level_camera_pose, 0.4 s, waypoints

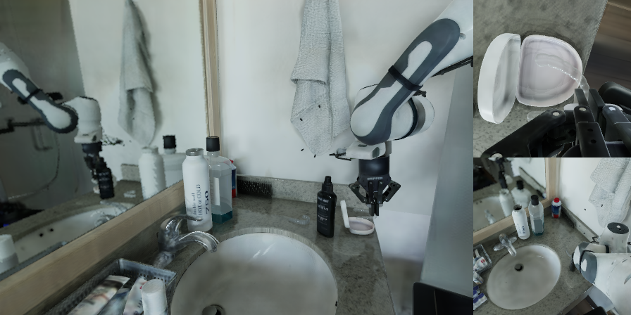R 380 338 659, 9 100 -4, 99 -9 -14, 8. Camera 402, -1 25 97, 100 3 0
R595585415509600496599491486008

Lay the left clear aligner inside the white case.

R596586416510599497599489488000
